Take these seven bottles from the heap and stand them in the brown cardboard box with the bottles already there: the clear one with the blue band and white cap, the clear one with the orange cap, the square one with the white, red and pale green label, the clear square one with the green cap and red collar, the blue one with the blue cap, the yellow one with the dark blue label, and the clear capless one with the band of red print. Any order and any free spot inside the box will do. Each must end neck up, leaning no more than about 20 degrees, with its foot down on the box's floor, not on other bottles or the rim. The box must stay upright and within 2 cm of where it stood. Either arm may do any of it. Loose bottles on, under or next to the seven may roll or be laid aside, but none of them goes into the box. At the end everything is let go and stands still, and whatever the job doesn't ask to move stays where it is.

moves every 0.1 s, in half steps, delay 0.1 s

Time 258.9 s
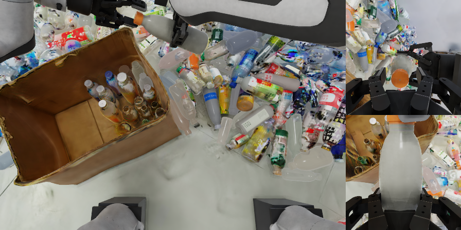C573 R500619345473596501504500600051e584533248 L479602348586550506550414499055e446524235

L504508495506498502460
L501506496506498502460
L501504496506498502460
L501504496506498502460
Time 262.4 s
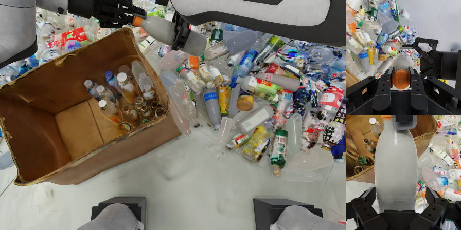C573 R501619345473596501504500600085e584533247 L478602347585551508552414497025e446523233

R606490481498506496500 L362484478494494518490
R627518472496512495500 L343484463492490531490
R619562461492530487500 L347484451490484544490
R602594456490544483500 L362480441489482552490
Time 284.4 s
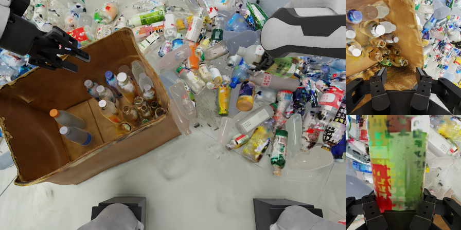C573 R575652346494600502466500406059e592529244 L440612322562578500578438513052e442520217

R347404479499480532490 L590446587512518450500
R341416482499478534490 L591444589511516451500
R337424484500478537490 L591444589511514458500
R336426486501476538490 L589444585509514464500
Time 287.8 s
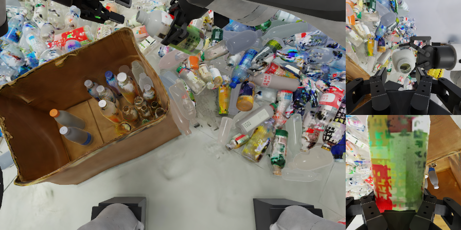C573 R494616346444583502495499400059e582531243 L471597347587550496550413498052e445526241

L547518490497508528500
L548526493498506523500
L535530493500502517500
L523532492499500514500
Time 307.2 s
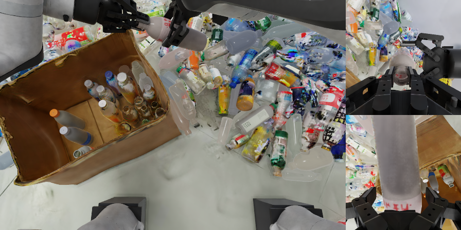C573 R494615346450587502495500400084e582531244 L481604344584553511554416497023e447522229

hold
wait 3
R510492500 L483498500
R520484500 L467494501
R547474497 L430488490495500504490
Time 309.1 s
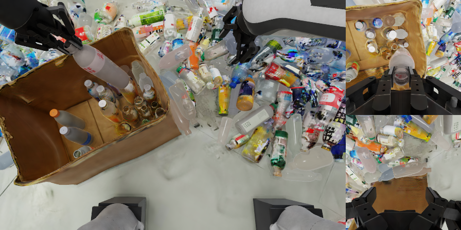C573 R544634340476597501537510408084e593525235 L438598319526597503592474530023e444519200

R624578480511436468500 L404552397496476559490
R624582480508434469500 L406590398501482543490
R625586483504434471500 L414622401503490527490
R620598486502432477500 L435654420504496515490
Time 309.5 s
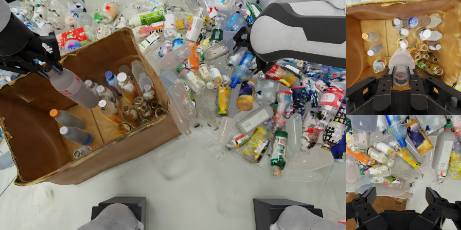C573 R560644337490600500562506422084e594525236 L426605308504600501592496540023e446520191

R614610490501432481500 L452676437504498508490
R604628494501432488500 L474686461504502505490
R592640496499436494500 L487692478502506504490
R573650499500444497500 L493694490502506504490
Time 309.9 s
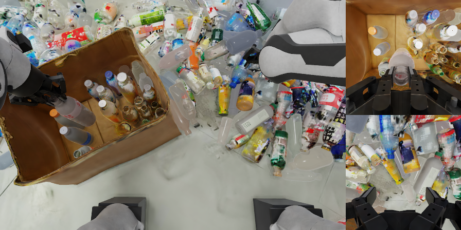C573 R576659334499600501584501446084e595527241 L419629299500600503590499543023e447521191

R556658504498454499500 L492696497500506503490
R534662508498466499500 L491692498499506504490
R519664511498476499500 L493690500499506502490
R509648514498486499500 L496664502
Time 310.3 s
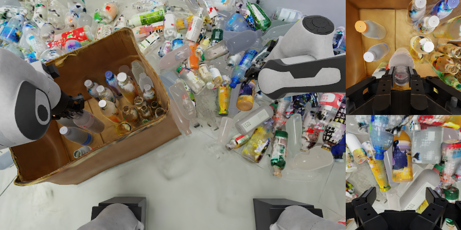C573 R583681331500600500593500464084e596535253 L418655297499600504590500543023e445519208

R505634521498490499500 L496642505
R507604528500494500500 L495604506
R509582529 L496574509
R510552527 L496552512500506503490
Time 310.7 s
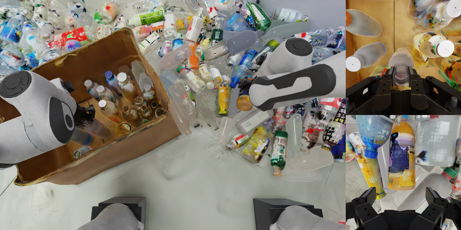C573 R583698330499600500594501467084e596544264 L418675296500600502590499543023e443522230

R511532526 L499542514502506501490
R512518524 L500528513
R513512522 L500520510
R513512520 L497512508
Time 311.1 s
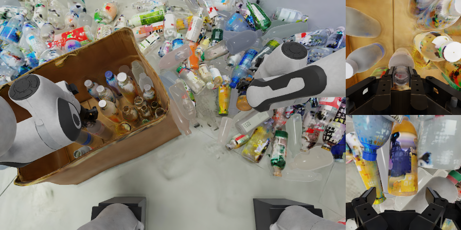C573 R583702331499600500594501467084e595548267 L419680297500600502591500542023e442525237

R515514516 L495508506
R513514512 L495508506
R508512509 L495508506
R505508504 L496508505
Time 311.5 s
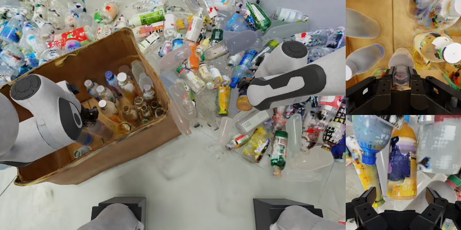C573 R584703333500600501595501468084e596548267 L418680297500600502591499542023e442525238

L498506503
L498506503
R497496498 L498506503
R498496496 L498506503
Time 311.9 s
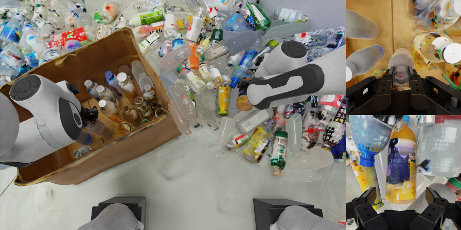C573 R585704334500600501595500469084e596550269 L418680298500600503591499541023e442525238

R498496496 L498506503
R498496496 L498506503
R497496498 L499506502
R498496499 L499506502
R498496499 L499506502
R498496499 L499506502
R498496499 L499506502
R498496499 L497506500
R498496499 L497506500
R498496499 L497506500
R500496497 L497506500
L497506500
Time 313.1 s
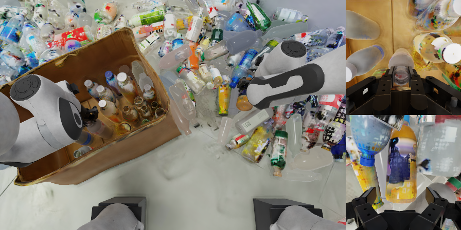C573 R584704334500600500595500469084e596550268 L418680298500600503591499541023e442525238

L497506500
L497506500
L497506500
L497506500
R501514498500502500500 L497504500500500503529
R500528503500506500500 L497502500500500503529
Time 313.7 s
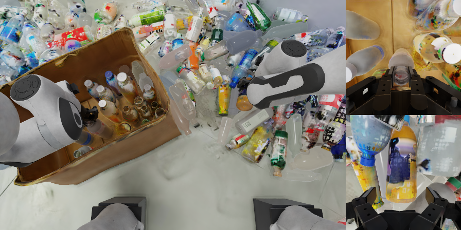C573 R584703334500600500595500469084e596550268 L418680298499600503591499541023e442525238

R499556504500508500500 L497502500500500503529
R500582507500508500500 L500502497499500502521
R499592512501506498500 L501500498499500502512
R499594519
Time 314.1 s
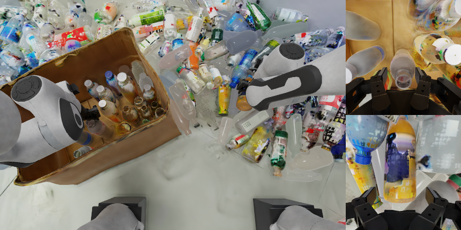C573 R584707332500600498594499467084e596552270 L418681298499600503591500541051e442526239

R501584523 L502486501
R501574526506502499500 L501476498
R501566526506502499500 L501454498
R502562524506502499500 L504432495
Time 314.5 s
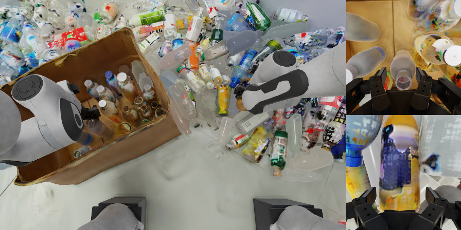C573 R584717331500600497594499466084e595559275 L417681298498600503592501540052e443525238

R502550524506502499500 L506400495
R503538522506502499500 L508376493
R503530522506502499460 L514356495
R505524521507502498460 L519346494
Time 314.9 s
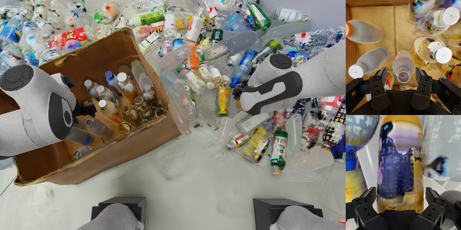C573 R584721332499600497594500466083e595562277 L417670300497600503592502540052e443522227

R503522520507502498460 L526342499501498496500
R504522518506502499460 L529344501
R502520514504502498460 L540352510500504487500
R502520511503500500460 L549358518498508479500
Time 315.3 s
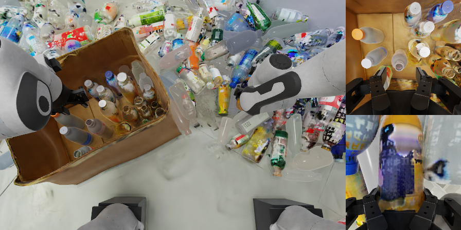C573 R584721333500600498594500465062e595563277 L419649303499600504592499540052e444519208

R500504503503500500460 L558376526498514466500
R498490496503500500460 L565390533498520456500
R491460481 L565406536498522452500
R487428468 L563416539498524449500
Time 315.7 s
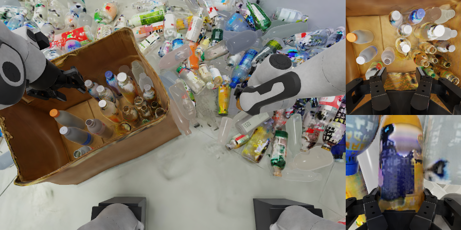C573 R584721333500600499594500465062e594562277 L426631308513599503593487535052e443519200

R482378454 L567426544501524448500
R480334446 L566432552502524447500
R485300449501492498490 L570440557504524448500
R492284450498484499490 L572444561504524448500
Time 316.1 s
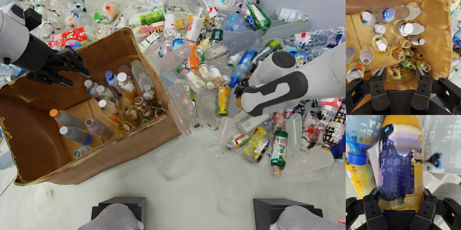C573 R581710331500600501594501465062e594554271 L435620314536593503590464526052e441519204

R493282455497464498490 L572448563505524449500
R491286461496446499490 L573450566506524448500
R486306465496430499490 L572450568508524449500
R481326469496420499490 L570450570509524447500
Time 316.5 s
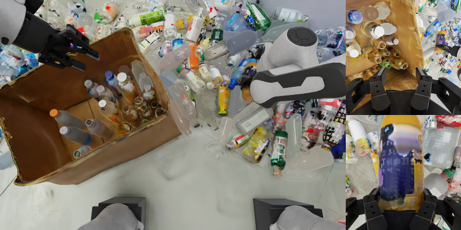C573 R578682331500600501598500481062e596536254 L445613323558582501580443516052e441520215

R467350473497416500490 L572450571512522447500
R453366476496414502490 L574448575514520448500
R437382484499416512490 L577446577513518452500
R427390491499418519490 L578442580514516458500
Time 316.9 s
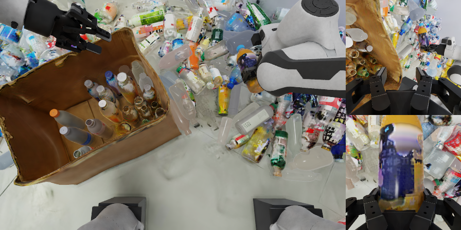C573 R571658331499600502596500527062e597527239 L457607334578563499563423506052e443522229

R425404497501424528490 L571444572512514467500
R426416500505428534490 L566446566509512474500
R423428503509430539490 L553454549507510483500
R420436503512432541490 L543460537505508486500
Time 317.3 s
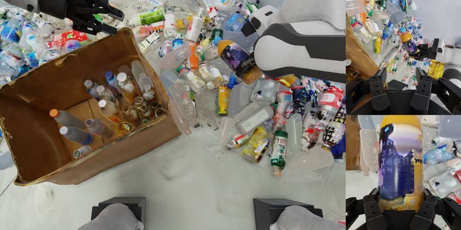C573 R560647333486599503582510556062e596525235 L465602343584554498554416501052e445525238

R415442504515434541490 L527466520504506491500
R412446505518434543490 L516470509502504491500
R406450505521436543490 L510474503502502491500
R404452509525436543490 L508474499502502491500
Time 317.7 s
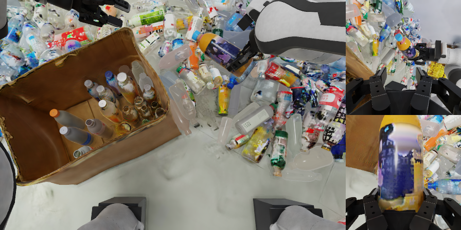C573 R547640336465594504557518580062e596524234 L469601347585553497553415498052e446526241

R400456513530440544490 L510476497502502491500
R397456516531440545490 L510476497502502491500
R387454521533446549490 L507478498500502493500
R379450525535450551490 L503484500
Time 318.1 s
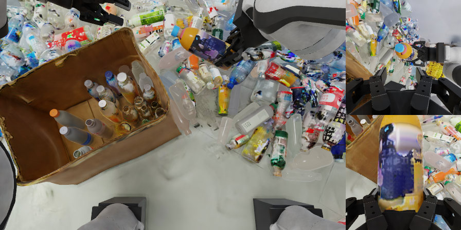C573 R533634339446584505529513595062e596525236 L470599347586551497551414498052e446526241

R375448527530460544490 L498490499
R375446527524468538490 L498496499
R393452523516478529490
R413458517510484520490
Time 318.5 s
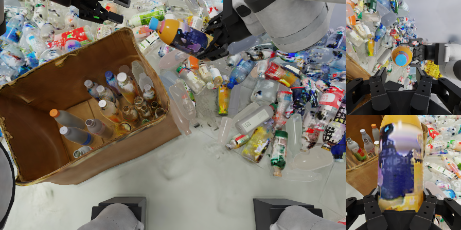C573 R517628343431572505511503599062e596528242 L470597347587550497550413498052e446526241

R443470510507490515490
R465480504504492511490
R480486497504494508490
R486488495502494507490
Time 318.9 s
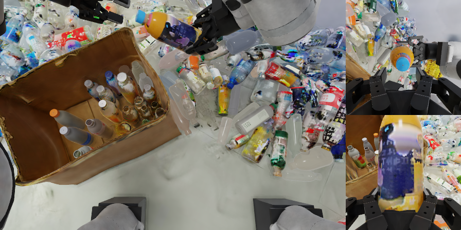C573 R510625345427569504507501600062e595530245 L470597347587550496550413498052e446526241

R488488493502496507490
R488488493502496507490
R488488493501496506490
R492492494
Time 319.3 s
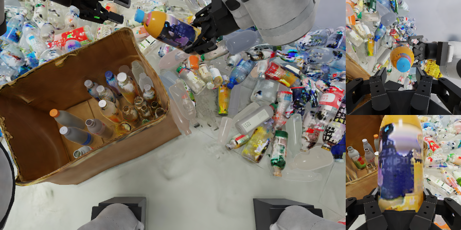C573 R509624345426567504506500600062e595530245 L470597347587550496550413498052e446526241

R496494495
R501496498
R504498498
R504500498
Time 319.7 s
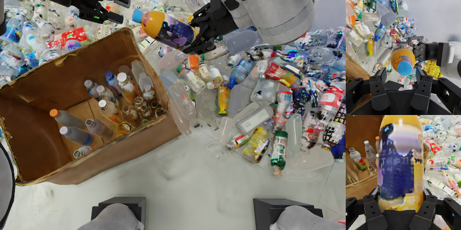C573 R508623345425566504505500600062e595530245 L470597347587550496550413498052e446526241

hold
hold
hold
hold
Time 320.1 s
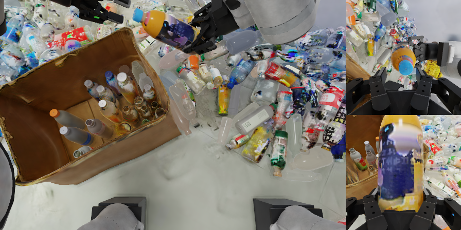C573 R508623345425566503505500600062e595530245 L470597347587550496550413498052e446526241

L510500497499502502500
L518498496499502504500
L535502493496508509500
L546508492494510515500
L548516493495510516500
L544520495498508516500
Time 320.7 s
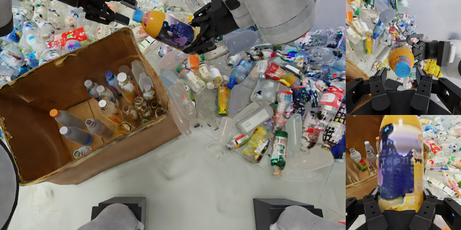C573 R508623345425566503505500600062e595530245 L476598346586551492551414499052e447526241

L532520497500504513500
L522522497500502510500
L511518496501502508500
L502514494501502508500
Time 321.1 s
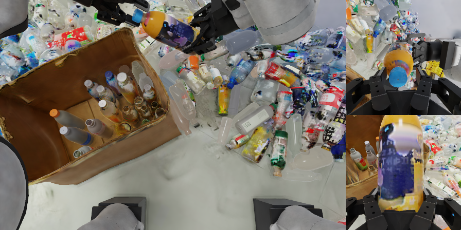C573 R508623345425566503505501600062e595530245 L481600346584553491553415498052e449526241

L498510496501502508460
L497508498502502507460
L497506498502502507460
L498506496501502506460
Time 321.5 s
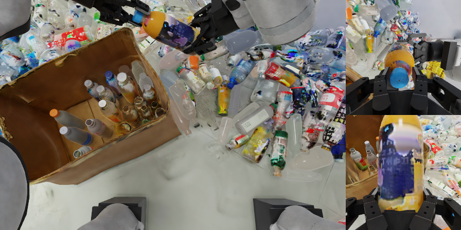C573 R508623345425566503505501600062e595530245 L481601346584554491554416498035e449526241

L502500494501502506470
L502500494502502504472
R497496500 L501498496500502503472
R499494502 L501498496502500501472
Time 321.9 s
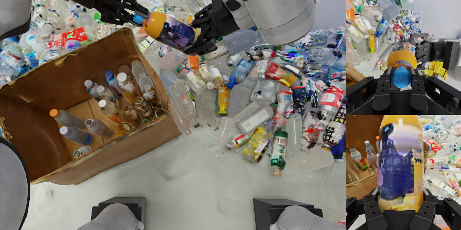C573 R509624344425566503505501600062e595530245 L481602346583555491555417498028e449526241

R498494503 L501498496
R497496500 L501498496
R497496500
L501502496
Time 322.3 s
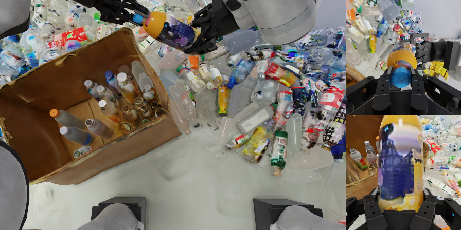C573 R509623344425566503505500600062e595530245 L481601346582556491556417497028e449526241

L501502496
L502502497
L502502497
L502502497
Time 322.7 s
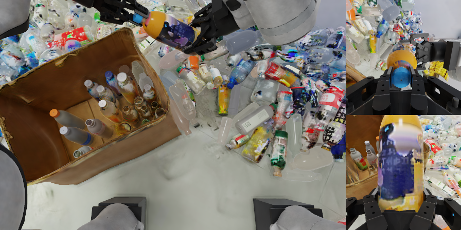C573 R508623344425566503505500600062e595530245 L481601346582556491556417497027e449526240

R499500502500500500523
R498498503500500500523
R499498504500500500523
R500500503500500500517 L499500502498502499475
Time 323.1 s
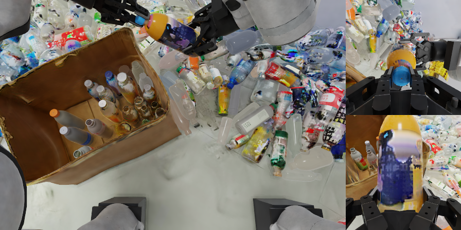C573 R508623344425566503505500600072e595530245 L481602345582556491556417497025e449526240

R503504502500500500508 L492494507500500500475
R504506501 L488492509500500500475
R504506501 L488492509
R504506501 L491492508
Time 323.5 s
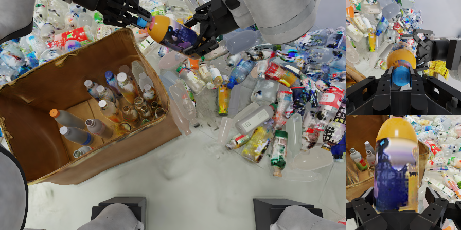C573 R508622345425566503504500600085e595530245 L482602345582556490556417498025e449526240

R504506501 L492494507
R504506501 L496498505
R504506501
R503506500 L502504501
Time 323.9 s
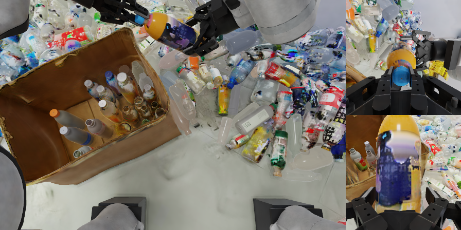C573 R508623345425566504505500600085e595530245 L481601345583555491555417497025e449526240

R501506498 L502506501
R501504498 L500506503
R514494498 L488502503
R527484497 L473498503
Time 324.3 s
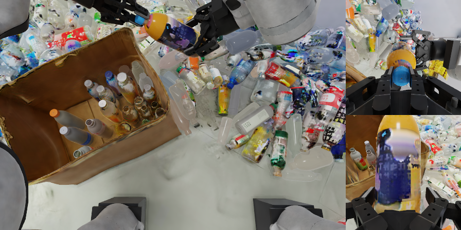C573 R508623345425566503505500600085e595530245 L481601345583555490555417497025e449526241

R560472492 L442490494500498503490
R590460482 L418484487
R626474461490506493500 L400482453497494515490
R651490440482514487500 L393480423493492527490
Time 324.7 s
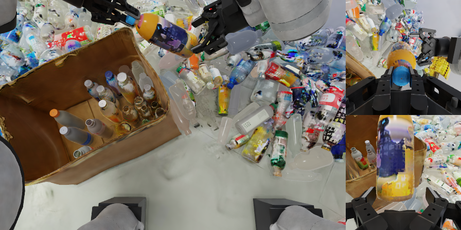C573 R516622345425566503506502600085e597528243 L473601345581557490557418499025e447526240

R639518426468526476500 L412476397490488540490
R622538419458536469500 L436472381488484546490
R593544422452544464500 L456474375490478550490
R573544427451548466500 L467480376494476552490
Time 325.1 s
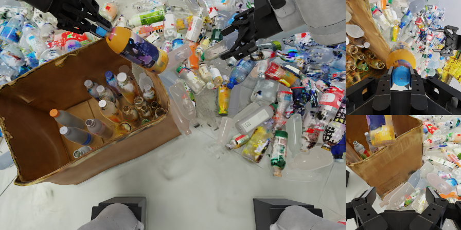C573 R536625339432573502520516597085e599524235 L456599334568572487574433508025e444523230

R568540436451554466500 L473488375495476554490
R568540446453558466500 L474494377498476553490
R568540451458562466500 L472500377500474554490
R569540454462562464500 L467506376502472554490
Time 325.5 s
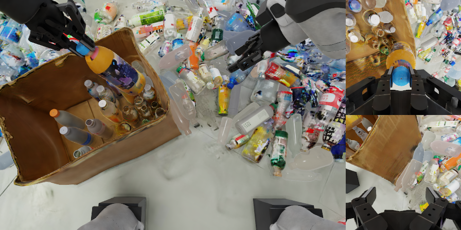C573 R545633330444582497547536581085e598523230 L448596318545589487588458521025e442519210

R569540454465564464500 L464516377507472555490
R568538456466564462500 L462524377508472553490
R568538456467566463500 L458548372510476550490
R567538457470568463500 L454570367511478546490
